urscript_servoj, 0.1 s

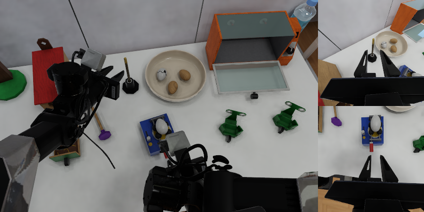R joints 72 109 -82 44 -35 59, 203 -15 105, 60 7 -79, 12 -99 1, 26. L joints -21 112 -68 -23 -15 5, 469 103 150, 74 -56 -39, -59 -80 3, 36. Camera 82 49 673, 44 -8 -89, -18 -98 0
servoj([1.2640, 1.9078, -1.4359, 0.7688, -0.6053, 1.0234]) # right
rq_move(187) # right
servoj([-0.3632, 1.9469, -1.1809, -0.3997, -0.2618, 0.0795]) # left
rq_move(160) # left

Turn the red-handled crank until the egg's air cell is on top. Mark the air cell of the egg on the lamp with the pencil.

servoj([1.2542, 1.9410, -1.5361, 0.8211, -0.5577, 0.9946]) # right
rq_move(186) # right
servoj([-0.3615, 1.9541, -1.1728, -0.4280, -0.2552, 0.0782]) # left
rq_move(163) # left
